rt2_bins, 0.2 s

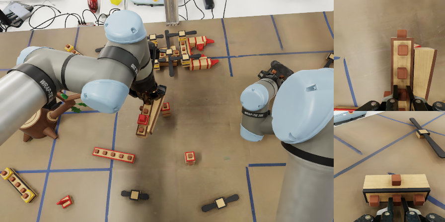R 652 -433 21, 56 -61 -56, -73 -68 0, 13. L 498 80 180, 0 0 -100, -20 -98 0, 14. Camera 181 -18 786, 41 5 -91, -2 -100 -7

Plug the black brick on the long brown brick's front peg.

0 125 134 147 130 129 145 255 142 106 126 121 131 89 255
